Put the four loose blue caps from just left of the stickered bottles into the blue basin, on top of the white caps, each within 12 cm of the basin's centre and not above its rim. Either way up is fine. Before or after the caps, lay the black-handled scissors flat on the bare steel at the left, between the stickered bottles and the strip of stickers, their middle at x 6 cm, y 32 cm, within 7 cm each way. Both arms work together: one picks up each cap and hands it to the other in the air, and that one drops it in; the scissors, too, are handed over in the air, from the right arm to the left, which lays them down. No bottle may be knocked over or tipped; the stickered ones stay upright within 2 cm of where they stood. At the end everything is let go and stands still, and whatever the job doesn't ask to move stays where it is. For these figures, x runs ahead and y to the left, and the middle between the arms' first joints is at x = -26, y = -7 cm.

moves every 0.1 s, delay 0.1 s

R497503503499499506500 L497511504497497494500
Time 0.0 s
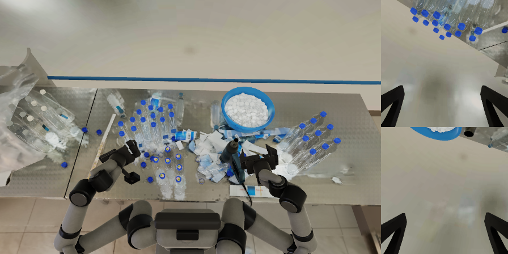C559 R565696348500540592404526488089e600728261 L438694347500560580414540470089e398726259

R494505505499498513495 L495522509493493488500
R492508506498497516490 L494531512491491484491
R492509506498497516493 L495531511492492484491
R492508506498497517493 L494531511492492484490e505512494
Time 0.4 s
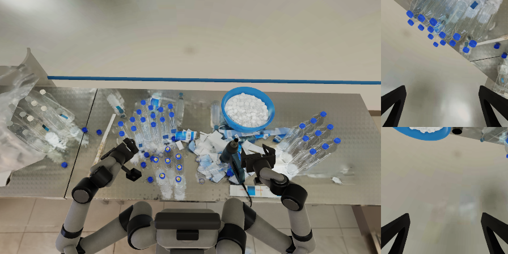C559 R563698350491541591402510486080e599730260 L436702350502566575424550459082e399728257

R493508506498497517495 L494531511491491484495e504511496
R493508505498496516492 L495528511492491485492
R493509505498495516495 L494526511493491485495
R495508505498496516492 L495532511492491484492
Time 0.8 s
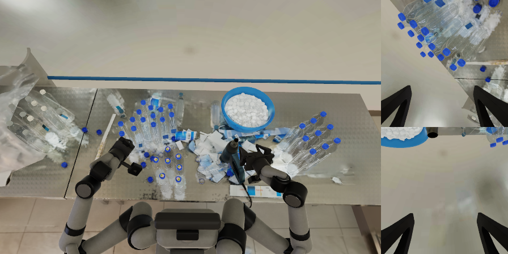C559 R560702353477540589403487481070e597735258 L433713355508573568442559444071e400731255

R496509505498496516495 L495532510492491484495
R495509504498495516492 L496531509492490485492
R495509504498494516495 L496531510492490485495
R495508504498494515492e497504492 L497531510493490485492
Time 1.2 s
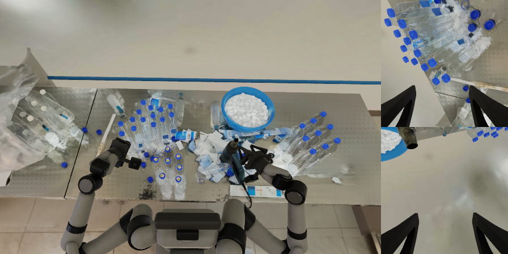C559 R557706355460535585411462474058e594740256 L430727360517578560467562429059e400732253

R495508505498495515495e497503491 L497532509492490485495
R494510505497495515492 L498531508493490485492
R495510505497494515495 L499531508493489485495e501508501
R495508504498495515495 L499531508493488485492e502510502
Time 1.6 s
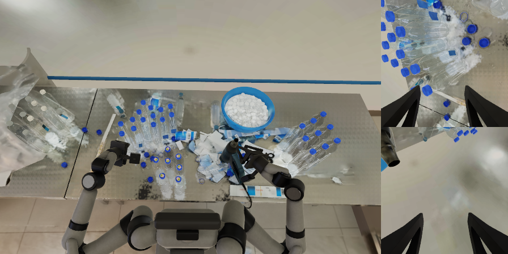C559 R554710356448530580422446469049e593742254 L429738363524580555488559420050e400733252

R495508505497495516500 L499527508495488486494
R494508505497495516500 L498525509496488487494
R493508505497495515500 L500530507494488486500
R493507505498495515500 L501531506494487486500
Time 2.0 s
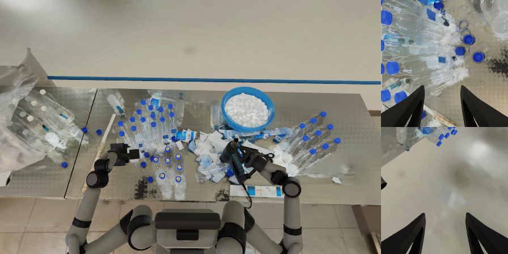C559 R551714358436521574438429467045e592744253 L428749367531579553513552416041e400735253

R492507505497495515500 L502531505494487487500
R492507505497495515500 L502531505494487487500e502509503
R490506505497495515500 L502531505494487487500e502510504
R489507506496495515500 L501526507496487487500
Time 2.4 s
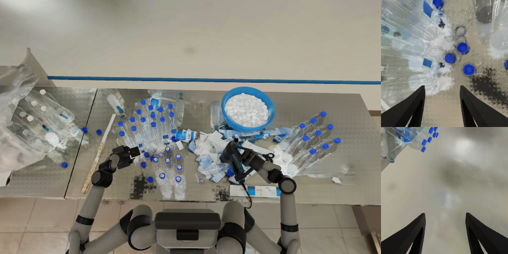C559 R547717360427507568461414466045e592746254 L429766369537577551540536416040e400737255

R489507507496495515500e499506507 L501525508496486487500
R487507507496495514500e499507508 L501530507495485487500
R487502507497496514500 L500529507495485488500
R485501507497495515500 L500528508495486488500
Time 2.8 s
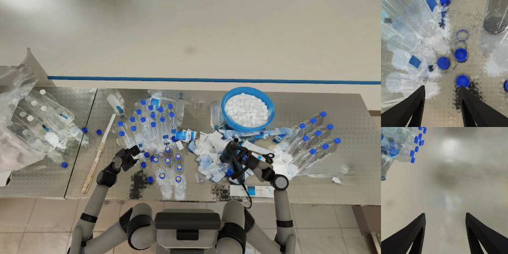C559 R543721362422497563480407471045e592748255 L431775371541574554558524422040e400740257

R484504507496495515500 L500529509495486488500
R484503508497496512500 L501527509496487490500
R485501507497496510500 L501521509497489492500
R487500505498496508500 L501516508498491493500
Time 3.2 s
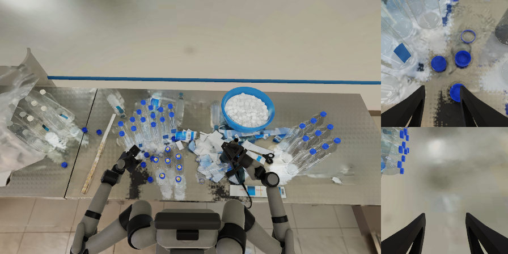C559 R537723365421485559501403476045e592749258 L432787374543571556573509433040e401743260

R492498503499498504500e497506507 L499508506499494496500
R493499503499499503500e495508506 L501507505499496498500e496496507
R493498504499499504500 L501507506499497499500e495494509
R492500503499498504500 L502509505499498499500
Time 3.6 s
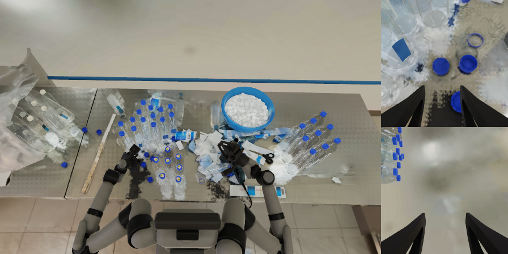C559 R533723366420480557509403479045e592750261 L433792377542570558579503438040e401744263

R494498504499499503500 L501505506
R495499503499499503500 L501505505500498499500
R495499503499499503500e494508504 L501505505
R495499503499499503500e493509504 L501505505500498499500
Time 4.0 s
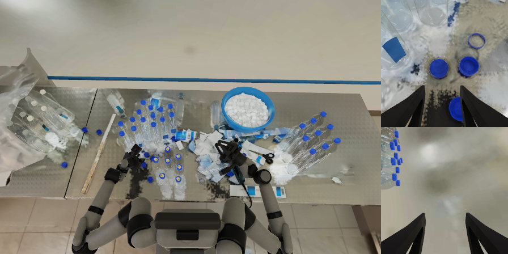C559 R531723367420478556514403482045e592751263 L434795378543570557579501439040e400744266

R496498503500500503500 L501504505
R497499502 L499502504e498497504
L498500503e497496503
R500498501
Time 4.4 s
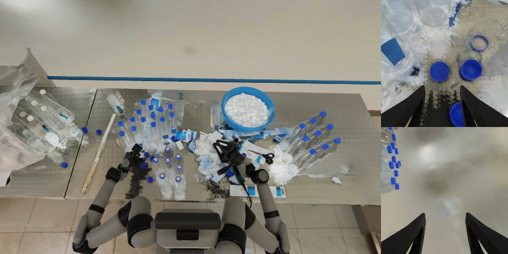C559 R529724368420476555517403483045e590753264 L435796380543569558580501440040e400744267

hold
R501498501
hold
hold
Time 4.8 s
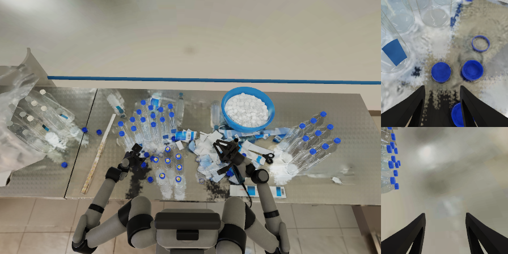C559 R529723368420476555517403483045e590753264 L434796380543569558580501440040e400743268

hold
hold
L502506503
L504512507
L503512509
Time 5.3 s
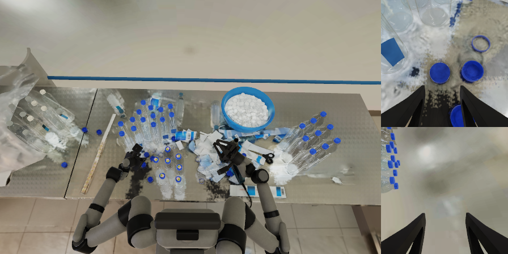C559 R529723368420476555517403482045e590753264 L435798380543569558580500440040e400743269

L501506511
L504503513
L506502513
Re494506500 L506500513
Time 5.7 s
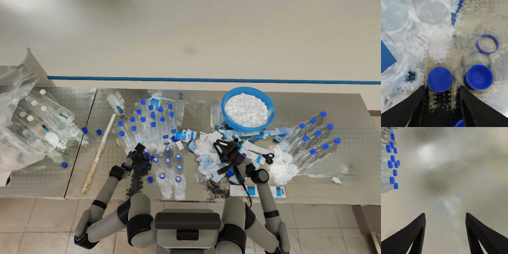C559 R529723368420476555517403482045e590753264 L437802383543570557580500440040e400744273

Re493507500 L504499512
R499502499 L501500506500499500479
R498502499 L499499503500499500479
R499502500 L498500501500499500491
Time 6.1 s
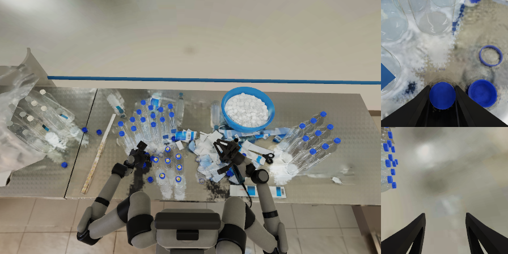C559 R530722368421475556518403482045e589754264 L439802387543569558580500440028e401745276

L498500500500499500492
L499500500500500501492
L499501500500500501492
R493502504498499505500 L499490496
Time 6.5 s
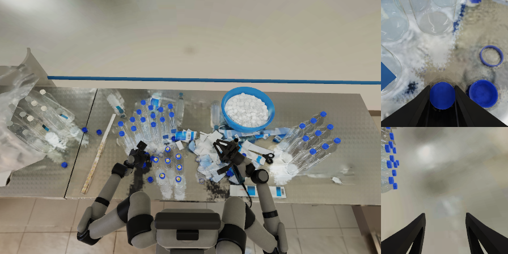C559 R529723368421475555518403482045e588755264 L439802387543569558580500440028e401745276

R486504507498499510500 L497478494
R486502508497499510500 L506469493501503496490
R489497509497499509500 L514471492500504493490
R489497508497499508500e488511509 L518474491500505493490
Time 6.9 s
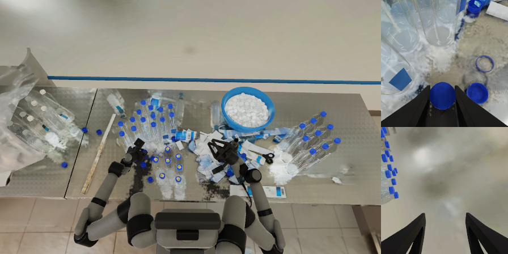C559 R523725370422469554530405488045e586757267 L439790386546566560580498440017e400743274

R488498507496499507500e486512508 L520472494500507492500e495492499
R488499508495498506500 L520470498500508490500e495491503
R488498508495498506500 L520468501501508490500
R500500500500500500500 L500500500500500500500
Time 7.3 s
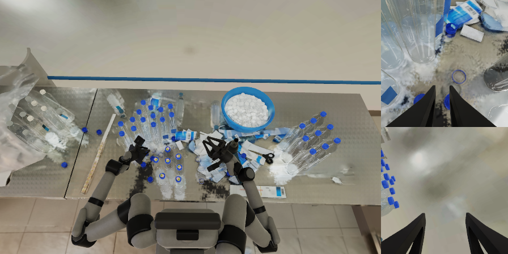C559 R517725372423466554537407494045e583760270 L445781385557561556575490435016e399741273

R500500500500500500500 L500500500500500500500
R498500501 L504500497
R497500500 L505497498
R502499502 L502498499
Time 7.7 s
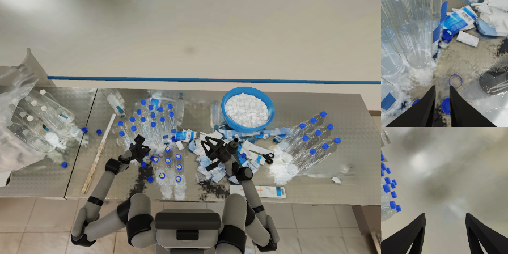C559 R516725372423465553538408496045e582760270 L446780385558560556575489434016e399741274

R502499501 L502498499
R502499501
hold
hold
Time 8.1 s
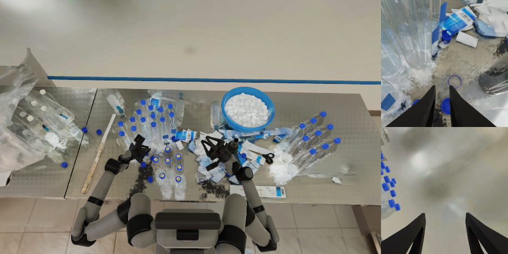C559 R516725373423465553538408495045e582760270 L446779385558559555574489434016e398741274

hold
L492512497500496502524
L483523495501491505524
L481530492501489506513
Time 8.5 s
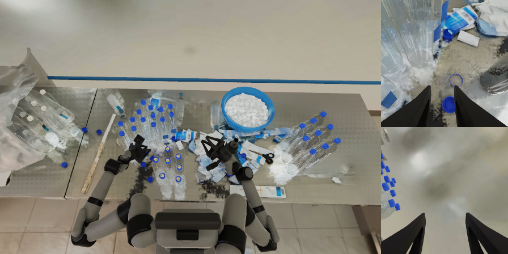C559 R517725373423465554538408495045e582760270 L444781385555560557576490436032e399741273

L491519494500494503500
L492512497501495503500
L489511499502495504500
L490513497501495503500
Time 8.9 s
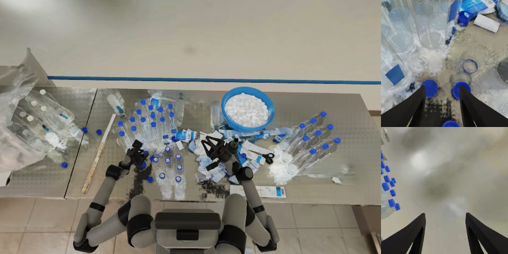C559 R517725373423465554538408495045e583760270 L439789383546563563583495444039e401744268

L491512497501495502500
L492509499501496502500e499498497
L493509498501496502500e497496498
L493509498500497502500
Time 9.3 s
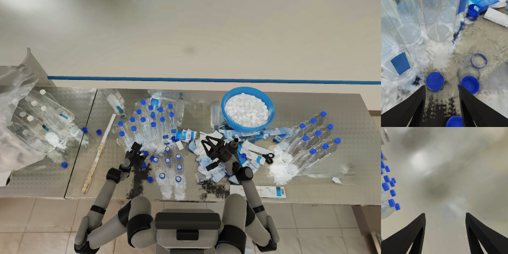C559 R517725373423466554538408495045e583760270 L436792382541562566586498448039e401745266

L495510497499497502500
L494510497500497502500
L494509497500497502500
L495507498
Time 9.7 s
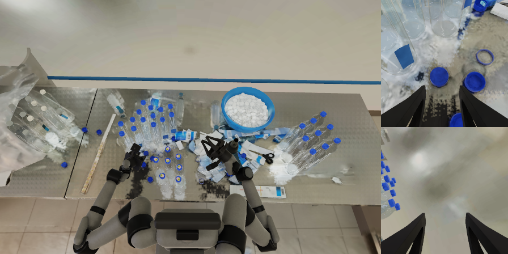C559 R517725373423466554538408495045e583760270 L435794382539563567587499450039e401745266

L497504499
L498504499
L498504499
L498503499
L498503500
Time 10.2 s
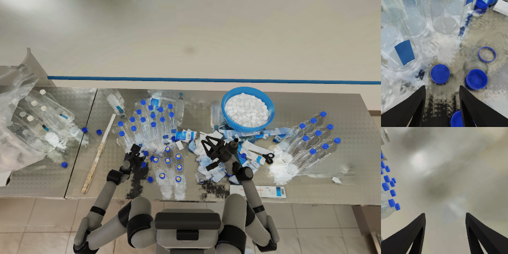C559 R517725373423466554538408495045e583760270 L434795381538564567587500451039e401745265

L499503500
L499502500
hold
hold
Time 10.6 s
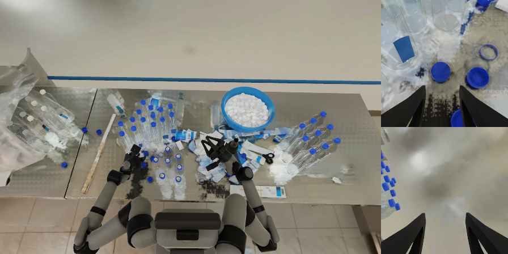C559 R517725373423466554538408495045e583760270 L434796381537564567588500452039e401745266

hold
L500501502
L501504504
L503505505
L503502506
L503501507
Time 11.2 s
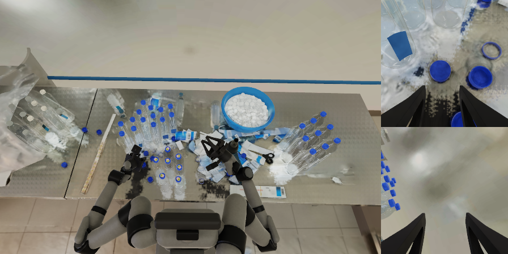C559 R517725373423466554538408495045e583760270 L434798382537565567588499452039e401745267

L502501505
L501501505
L502502506
L503504505
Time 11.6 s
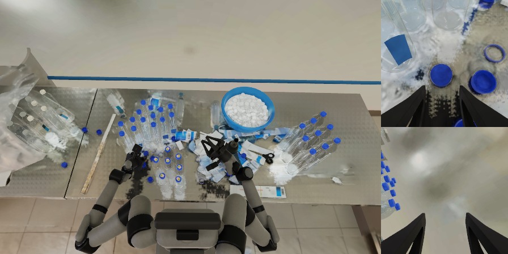C559 R517725373423466554538408495045e583760270 L435800383537564567588500452039e401746269

L502502505e498497506
L502500506e498496507
L503499507
L504499508
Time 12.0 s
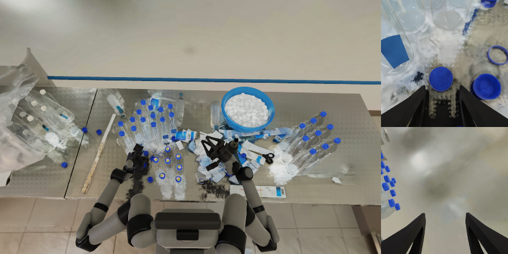C559 R517725373423466554538408495045e583760270 L436801385537564567588500452039e402746271

L503500508
L503499506
L503499506
L503500506
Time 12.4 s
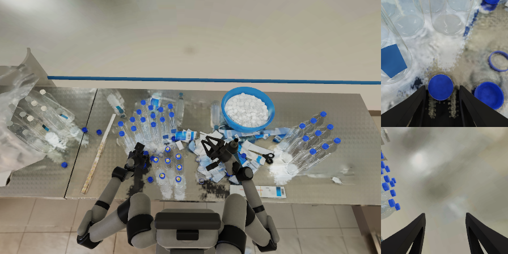C559 R517725373423466554538408495045e583760270 L437802387537564567588500452039e402746273

L503501506
L501501504
L500501502
L500502500
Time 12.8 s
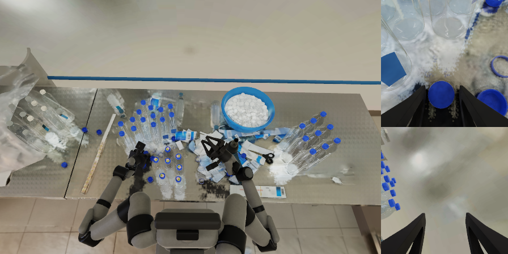C559 R517725373423466554538408495045e583760270 L438802389537564568588500452039e403747275

L501502500
L501503500
L502504499
L502505498
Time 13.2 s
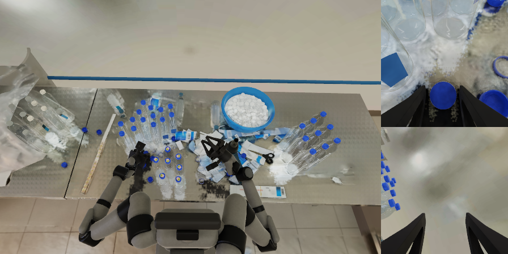C559 R517725373423466554538408495045e583760270 L438802389537564568588500452039e403747275

L500500500500500500500
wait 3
L501499499
L501499498499500500500
L501499498499500500480
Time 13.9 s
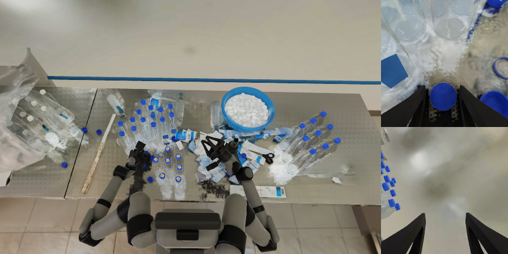C559 R517725373423466554538408495045e583760270 L438802390536563568588501452039e403747275

L501499499499500500480
L500499499500500500491
L500499499500500500492
L501499499500500500492
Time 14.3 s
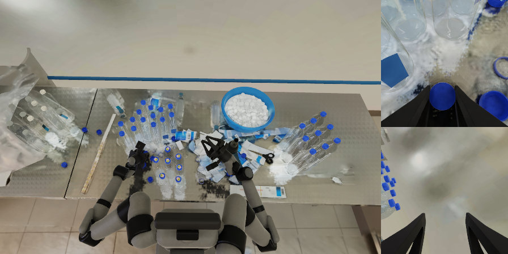C559 R517725373423466554538408495045e583760271 L437802390536564568588501453028e403747275

L501500499499500500492
R494499502498499502500 L500489495
R489499504495498504500 L499477492500501499490
R487499504495497504500 L505469492502503497490
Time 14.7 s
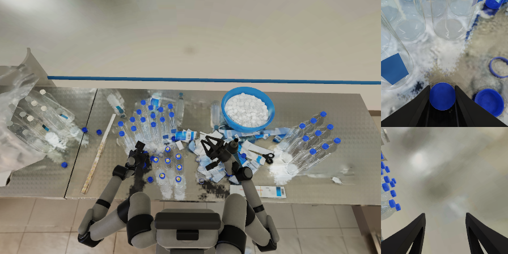C559 R515725373423465554540408498045e582760271 L437799389536564568588500453028e402746274

R490497505496497504500 L511472489501505494490
R490498505496498504500e490507506 L516473488500507492490
R490499506496498504500e489508506 L516472493500508492490
R490499505496498504500 L519471498501508491490
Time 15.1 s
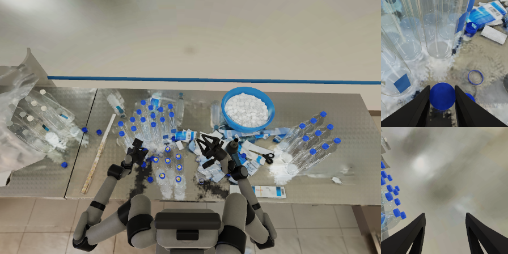C559 R511725375423465553545411505045e581761274 L441785386545558567585495448028e400743270

R491498506496498504500 L519469501501508490490
R494498504498498502500 L512480501501505494490
R494499504497498502500 L511476504502506494490e495492506
R492499504496498503500 L516471504502508491490e495491508
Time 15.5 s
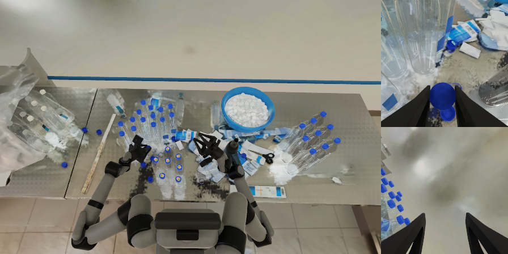C559 R508724376423464552548413511045e579763276 L447776385557552563579486440027e399742271

R489499504496497504500 L516463507504509491490
R490500506496498504500 L515463508505508490490
R490499506496498504500 L516464507504508490490
R489498505496497504500 L516465507503508490490
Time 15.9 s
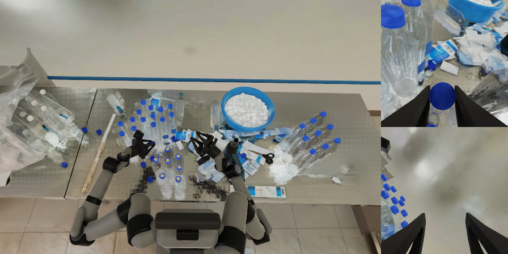C559 R504725378423463552552416518045e577763278 L454763387570542557569479431027e398739274

R489498505496497504500 L518465505503508489490
R490498505496498504500 L519465504504508489490
R490499505496498504500 L520466504504508489490
R489499505496497504500 L520466504504507489490e499494514
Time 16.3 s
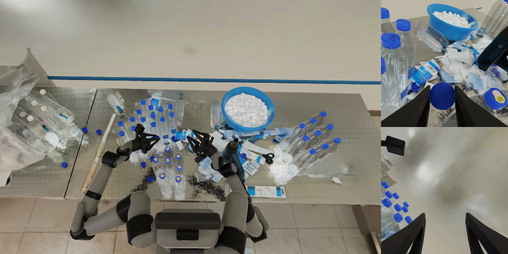C559 R500724379423462552556421524045e575764281 L462750388581530550557472423027e397738279

R489499506496497504500 L520465503504507489490e499494514
R489498505496497504500 L521466502504508490490
R489498505496497504500 L521467502504508490490
R489498505497497504500 L523466502505508489490
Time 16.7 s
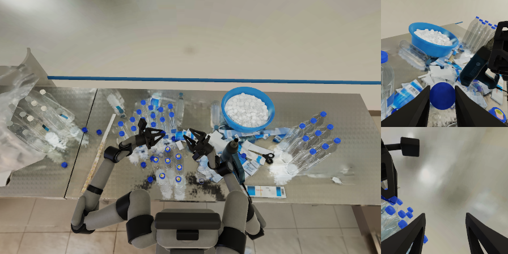C559 R496724381423461551559425531045e572765283 L470738388589516542545468417027e398736285

R490498505497498504500 L521467502504507490490
R493498503498499503500 L514476502503505493490
R494498502498498502500 L512481501503504494490
R494499503498498502500 L513485501502504494490
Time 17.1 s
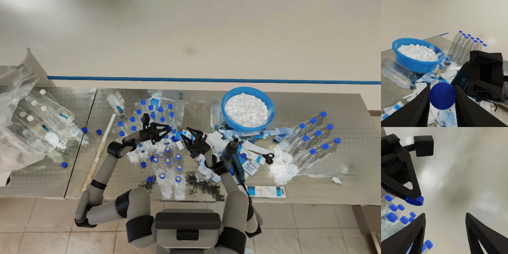C559 R493724383424459551561430536045e570766285 L478727389594503535534467412027e400737290

R494499502498499502500 L513485500502504495490
R495499502498499502500 L509485501503503496490
R495499501 L507488501502502496490
R496499501 L506491501501502497490
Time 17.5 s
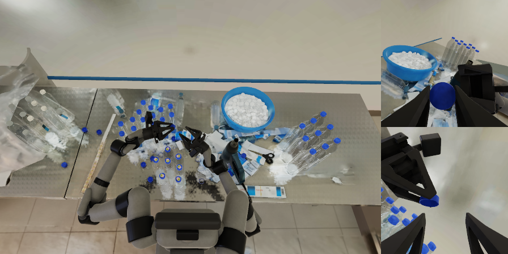C559 R491724384424459551563432538045e569766286 L483723388595498531528467410027e401738293

R496499501499499501500 L506492501501502497490
R496499502 L505491501502502497490
R496499501 L505492500502502497490
R496499501499499501500 L505492501501502497490
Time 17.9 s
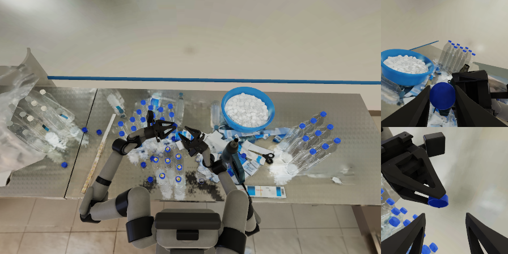C559 R491724384424459551563433539045e568766287 L484721388596495529526467409027e402739294

R496499501 L504494501
R497499500e502498504 L502496501
Re503497503 L500498500
Le498496500
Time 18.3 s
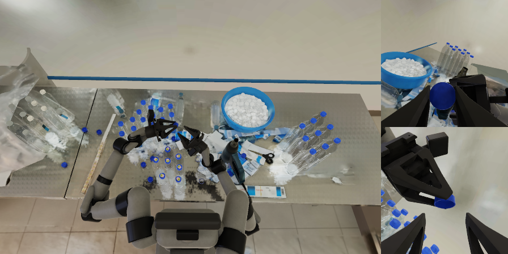C559 R490724384424459550563433540045e568766287 L486720389596493528525467409027e403739295

hold
hold
hold
hold
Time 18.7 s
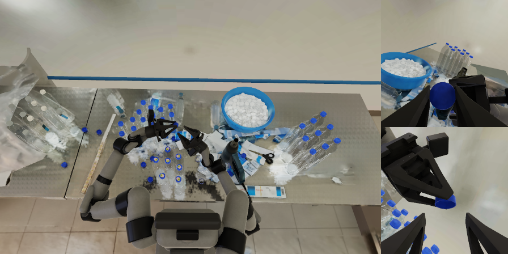C559 R489724384424459550563433540045e568766287 L486719389596493528524466409027e403738295

hold
hold
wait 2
R491495505
R482490510
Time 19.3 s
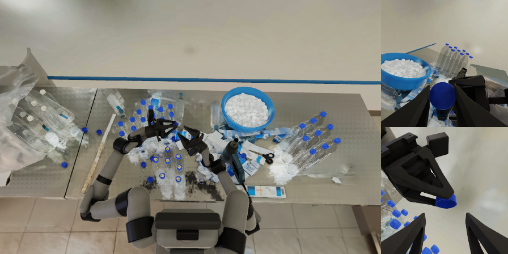C559 R489724384424459551563434541045e568766288 L486719389596492528524467409027e402738295

R483486509
R488487507
R493494505
R495496503
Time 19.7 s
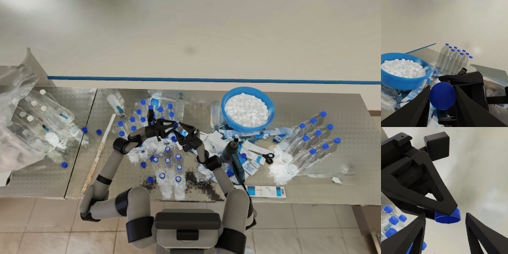C559 R483721388424459550563434541045e565765293 L486719389596492528524467409027e402738295

R497496502500500500474
R498498501500500500474
R499498500501500500487
R498499499501499500492
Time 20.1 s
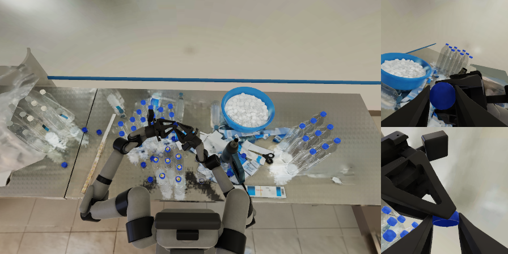C559 R483720388425459551564435541028e564765294 L485719389596492528524467409027e402738295

R499499499501499500492
R499499500500500499492
L501500499501500500514
L501500500501500500513
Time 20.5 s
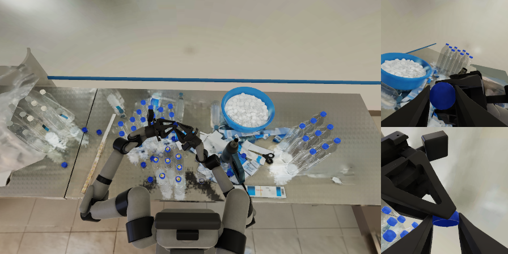C559 R483720389424459551563434541028e564765294 L485719389596492528524467409030e402738295

L500500500500500500510
hold
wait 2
R511504500498501497490 L491501498
R522509500496502495490 L482502495
